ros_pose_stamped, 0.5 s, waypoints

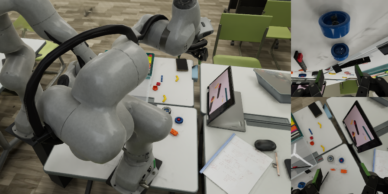R 345 -363 393, 47 1 -88, 0 -100 -1, 87. L 182 -39 80, 54 -23 -81, 37 93 -2, 76. Camera -476 -591 962, 64 34 -69, 48 -88 0
right_pose: {position: {x: 0.3452, y: -0.3633, z: 0.3931}, orientation: {x: -0.970, y: 0.003, z: -0.242, w: 0.005}}
right_gripper: {position: 0.0874}
left_pose: {position: {x: 0.1825, y: -0.0393, z: 0.0797}, orientation: {x: 0.179, y: 0.934, z: -0.067, w: 0.302}}
left_gripper: {position: 0.0759}

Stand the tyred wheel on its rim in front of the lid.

left_pose: {position: {x: 0.1840, y: -0.0393, z: 0.0749}, orientation: {x: 0.178, y: 0.938, z: -0.059, w: 0.292}}
left_gripper: {position: 0.0754}
